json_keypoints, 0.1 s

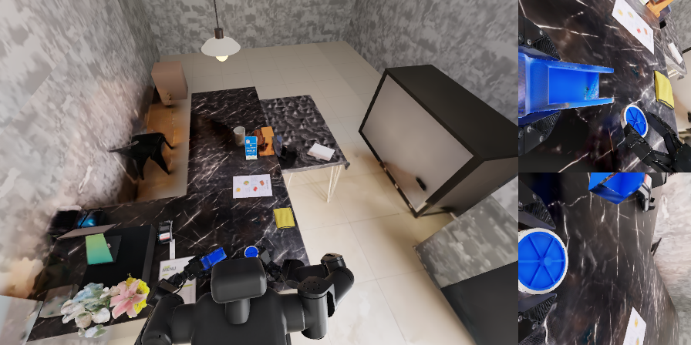R 387 -36 58, 67 55 -50, 63 -78 -1, 85. L 343 195 110, 56 -53 -64, -82 -45 -35, 69. Camera -84 -60 1397, 63 -4 -78, -8 -100 -1
{"right": {"points": [306.9, -101.8, 118.2, 354.5, 4.6, 58.5, 420.1, -77.0, 57.2]}, "left": {"points": [276.0, 257.6, 187.5, 306.0, 174.7, 94.7, 379.3, 214.4, 125.5]}}

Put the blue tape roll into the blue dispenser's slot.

{"right": {"points": [311.3, -72.0, 209.1, 359.4, 10.4, 129.7, 398.4, -39.8, 126.7]}, "left": {"points": [275.6, 248.6, 185.7, 322.5, 174.9, 100.0, 361.9, 196.3, 116.5]}}
